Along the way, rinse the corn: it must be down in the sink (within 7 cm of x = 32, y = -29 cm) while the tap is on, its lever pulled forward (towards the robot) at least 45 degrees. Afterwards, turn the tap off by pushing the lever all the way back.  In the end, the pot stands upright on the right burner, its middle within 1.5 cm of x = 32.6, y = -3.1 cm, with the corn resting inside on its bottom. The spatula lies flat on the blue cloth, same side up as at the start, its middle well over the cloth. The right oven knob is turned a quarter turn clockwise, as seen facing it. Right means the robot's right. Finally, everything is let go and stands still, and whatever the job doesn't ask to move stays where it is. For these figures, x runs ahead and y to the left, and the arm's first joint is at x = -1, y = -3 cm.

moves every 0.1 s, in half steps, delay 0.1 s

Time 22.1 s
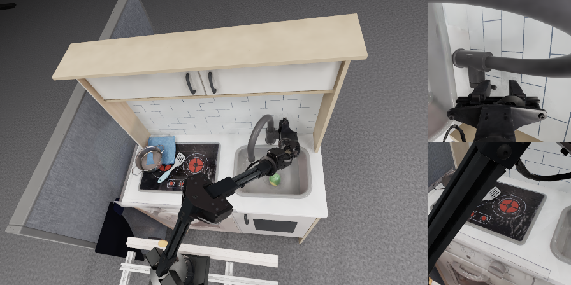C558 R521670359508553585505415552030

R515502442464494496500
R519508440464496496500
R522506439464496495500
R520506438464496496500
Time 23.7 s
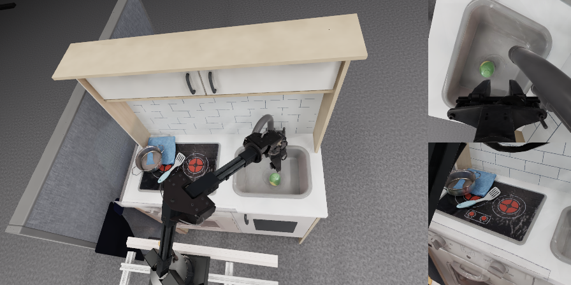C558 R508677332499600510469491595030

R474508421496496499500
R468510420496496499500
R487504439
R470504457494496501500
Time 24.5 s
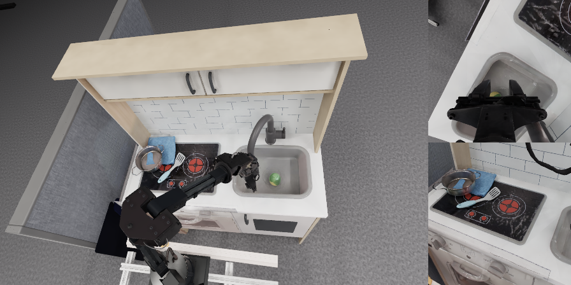C558 R489679319498600507455493589030

R457502487496496497500
R443502489496494499500
R464500486
R467500489498498498500
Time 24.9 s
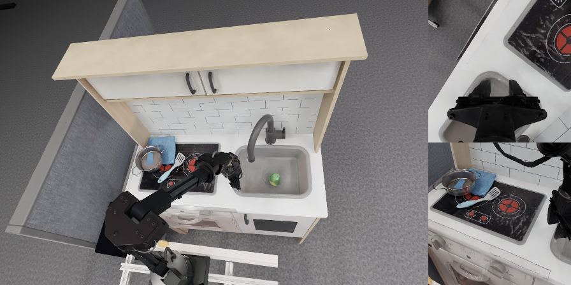C558 R477678320498600505448495585030

R456502495496496497500
R443502499496494499500
R469502493
R471502493496498499500
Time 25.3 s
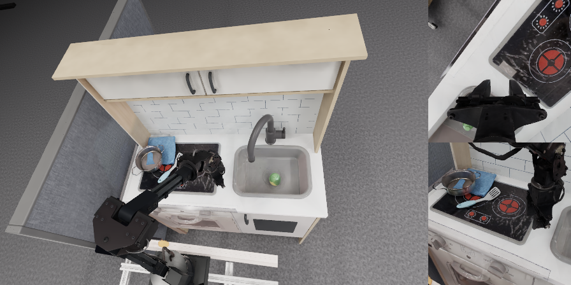C558 R465678323498600504442496582030

R458502498496498497500
R445502502496492497500
R470502497
R472504498496498499500
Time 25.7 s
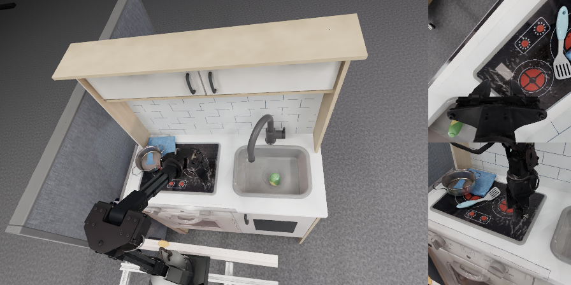C558 R453678325499600503437497577030

R462502500496498499500
R449502504496492497500
R474502500
R474504500496498499500
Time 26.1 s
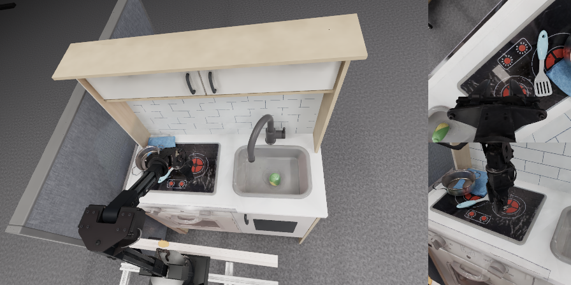C558 R440679327499600503431497572030

R463502506496498499500
R450502510496494497500
R473504504
R484508502492498497500
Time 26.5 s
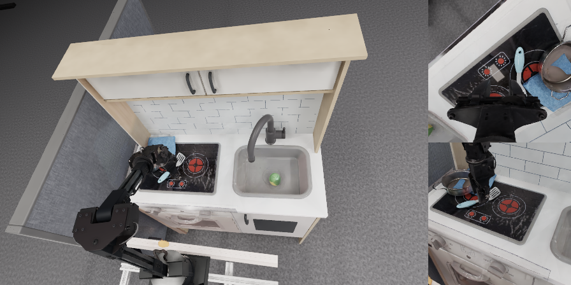C558 R430677330498600505427495568030

R483508503492500497500
R481506505494500497500
R490506502494502497500
R497506504494502497500
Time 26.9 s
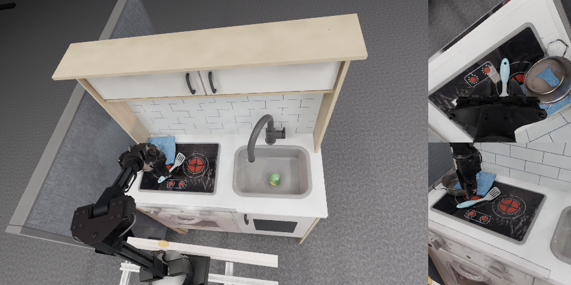C558 R421677331498600504424496564030

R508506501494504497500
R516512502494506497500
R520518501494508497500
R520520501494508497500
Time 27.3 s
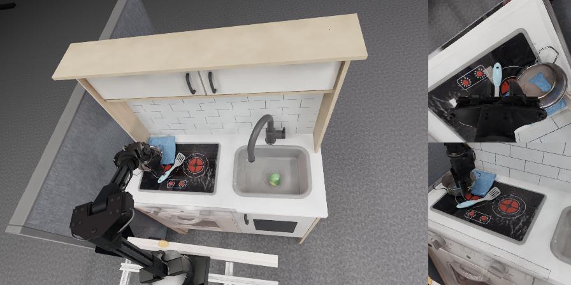C558 R418678332498600503422497562030

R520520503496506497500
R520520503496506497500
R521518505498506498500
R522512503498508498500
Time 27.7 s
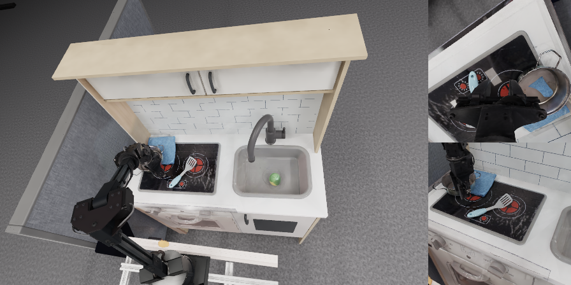C558 R417680332499600501421499562030

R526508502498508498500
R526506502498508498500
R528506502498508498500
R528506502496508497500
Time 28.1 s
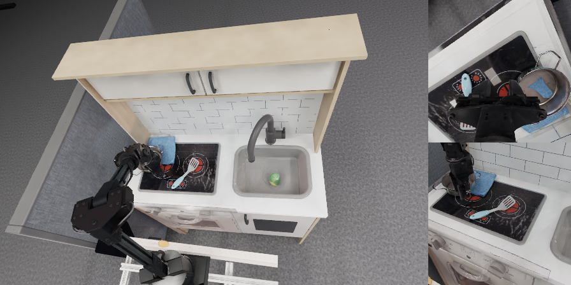C558 R416681332499600501421498562030

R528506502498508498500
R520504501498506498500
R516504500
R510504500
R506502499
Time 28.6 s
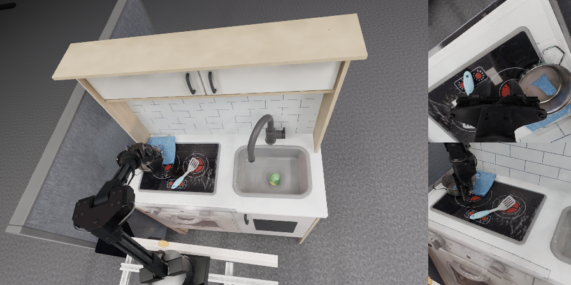C558 R418681333500600501422499563030

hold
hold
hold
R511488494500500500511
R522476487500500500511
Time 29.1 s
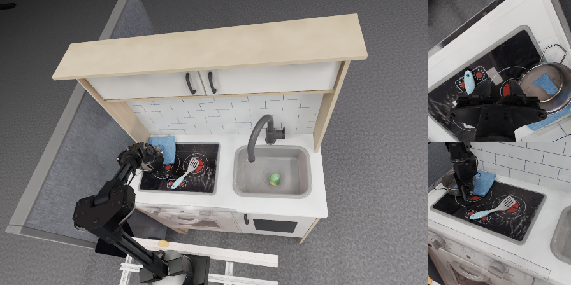C558 R419681333500600501423499564035

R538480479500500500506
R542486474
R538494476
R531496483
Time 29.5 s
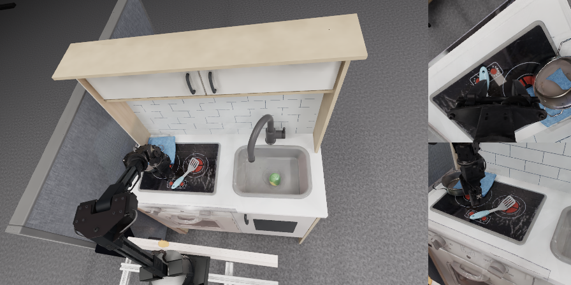C558 R426680329500600499424501565040

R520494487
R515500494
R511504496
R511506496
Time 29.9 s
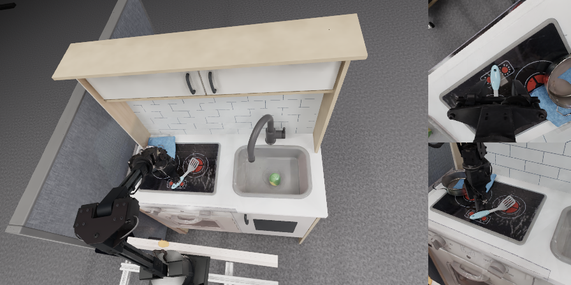C558 R430680327500600498424501565040

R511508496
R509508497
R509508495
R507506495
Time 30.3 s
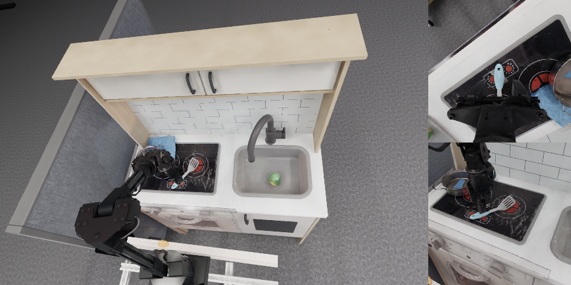C558 R432682326500600500424500565040

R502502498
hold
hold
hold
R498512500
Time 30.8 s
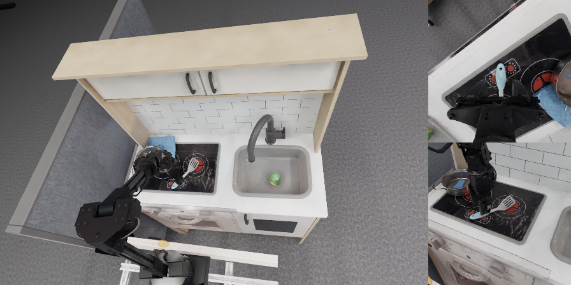C558 R433682326500600500424500565040

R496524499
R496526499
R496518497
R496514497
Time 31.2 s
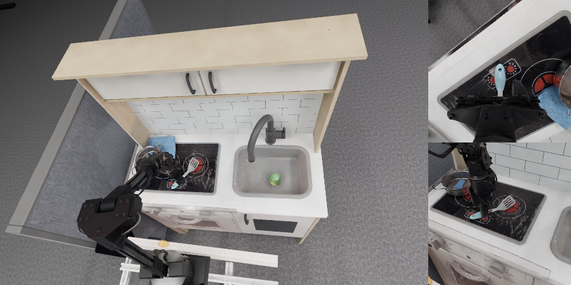C558 R433685326500600501424499565040

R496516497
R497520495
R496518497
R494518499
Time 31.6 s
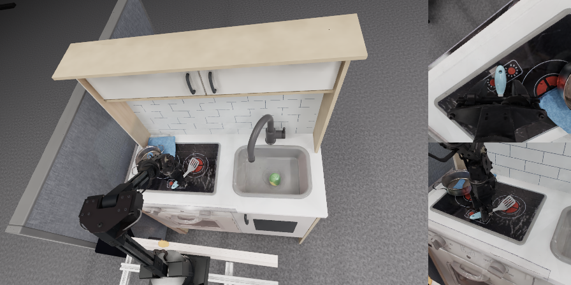C558 R433688326500600502424499565040

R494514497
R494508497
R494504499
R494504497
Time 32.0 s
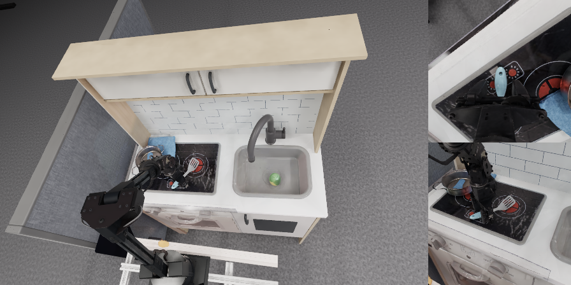C558 R433690326500600501424499565040

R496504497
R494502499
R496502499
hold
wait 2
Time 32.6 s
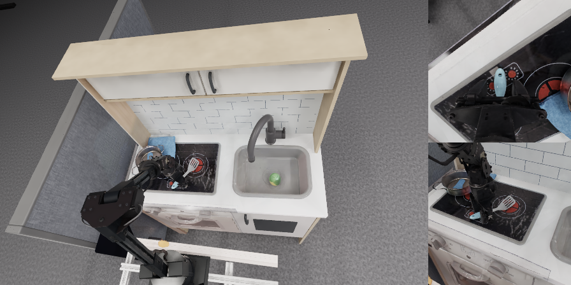C558 R432690326500600501424500565040

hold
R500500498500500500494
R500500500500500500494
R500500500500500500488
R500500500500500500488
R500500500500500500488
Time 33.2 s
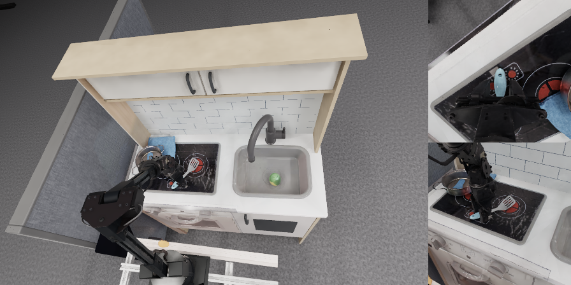C558 R432690326500600501424500565028

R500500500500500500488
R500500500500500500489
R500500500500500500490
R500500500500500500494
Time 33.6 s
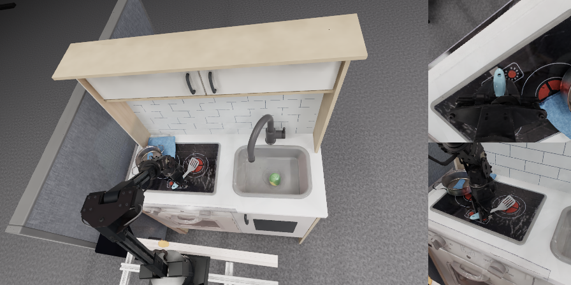C558 R432690326500600501424500565019

R500500500500500500494
R504478499500492500494
R510456498500484500504
R537462496500480500500
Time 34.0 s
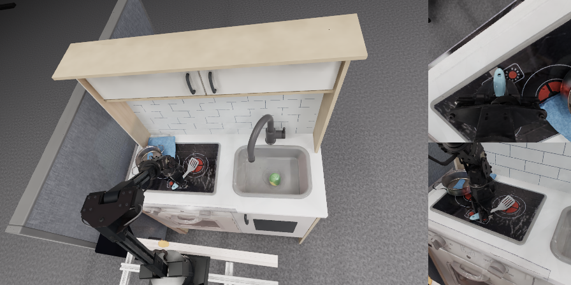C558 R432689325500600499421501561019

R561470497504480501500
R576486493502486500500
R578490492502486500500
R578494490500486500500
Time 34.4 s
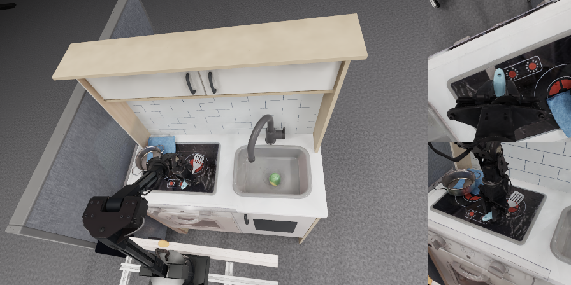C558 R443686325500600500411500546019

R550496493
R550496493500494500500
R566496492500482500500
R575498489500486500500
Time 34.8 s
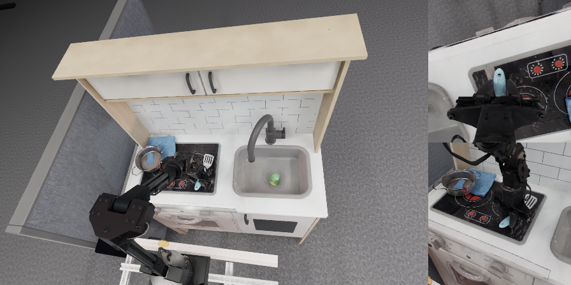C558 R454685323500600501407500536019

R552498494
R541502494500496502500
R541504494500488500500
R544504493498492500500
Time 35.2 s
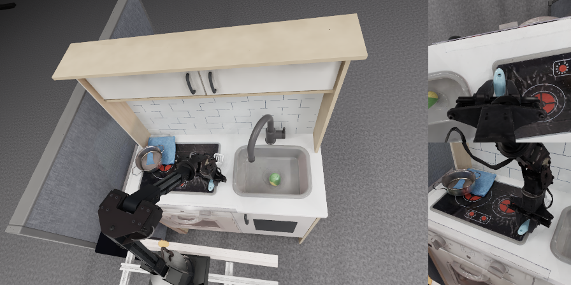C558 R464685322500600502404500528019

R533502495500494500500
R521508497
R512514498
R510516500
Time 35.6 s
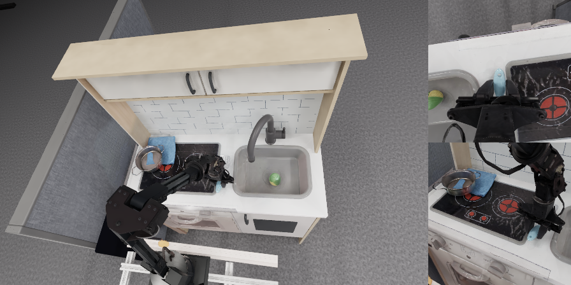C558 R468687321500600501403499524019

R508514499
R508512499
R508512499
R508510499
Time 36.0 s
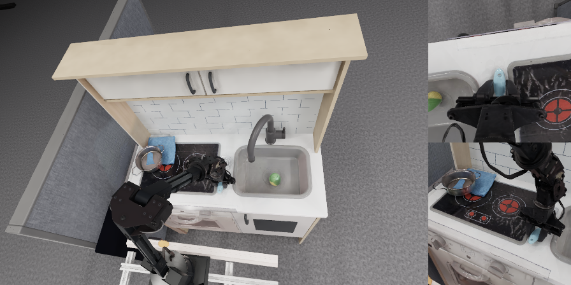C558 R469690321500600501403500524019

R506506499
R506502499
R506500499
R506500499
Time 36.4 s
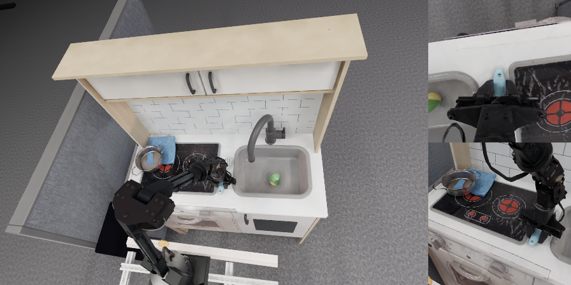C558 R469691321500600501403500524019

R506500499
R506498499
R504498501
hold
hold
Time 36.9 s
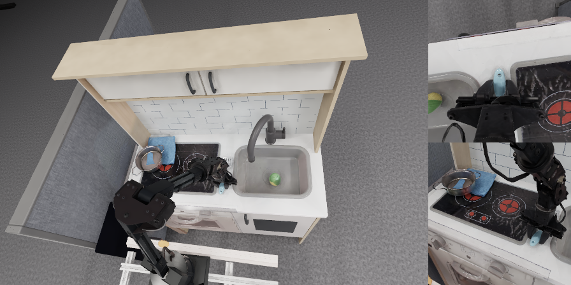C558 R470691321500600501403500524019

hold
R500500500500500500518
R500500500500500500518
R500500500500500500511
hold
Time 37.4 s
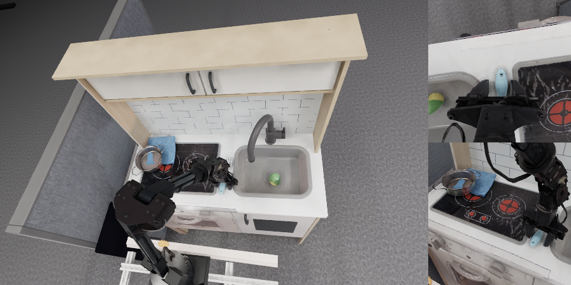C558 R470691321500600501403500525035

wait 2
R498472500
R496442501
R472444510500502500500
R453450527
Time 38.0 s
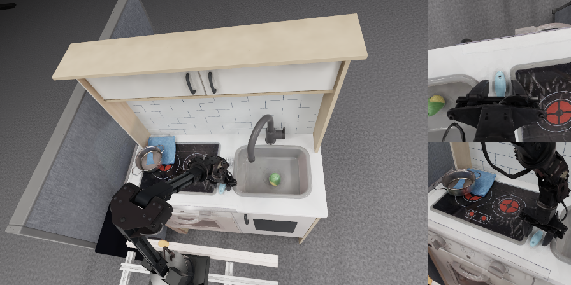C558 R469687320499600498403499525035

R434470532
R432480532
R430484532500500500500
R450486523
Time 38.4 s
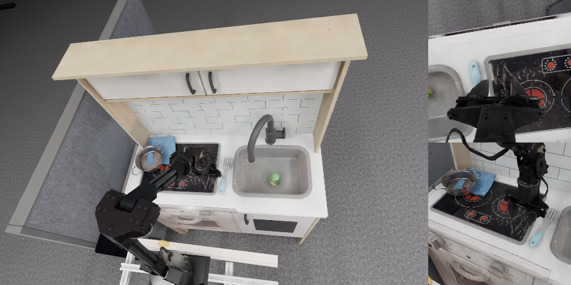C558 R457682326499600499403500526035

R450486523
R441486525
R429486529
R448490520
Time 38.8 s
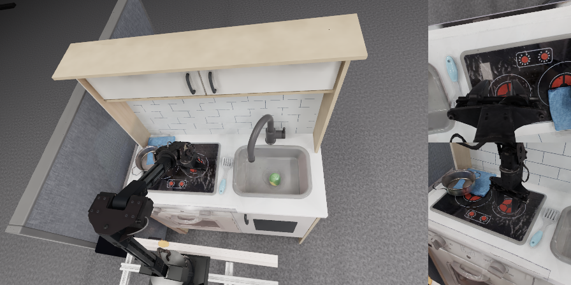C558 R447680331500600500404500526035

R450490521500500500500
R439490525
R429492528
R449494516
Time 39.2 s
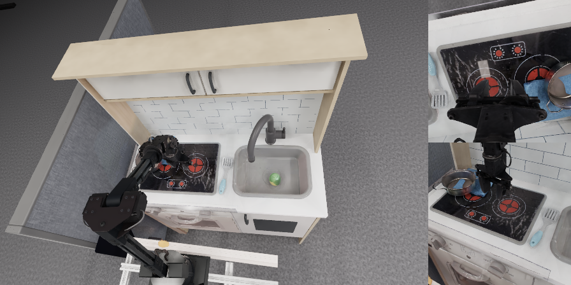C558 R435677336500600502404499527035

R453494515
R453494519
R451494519500500500500
R459496514
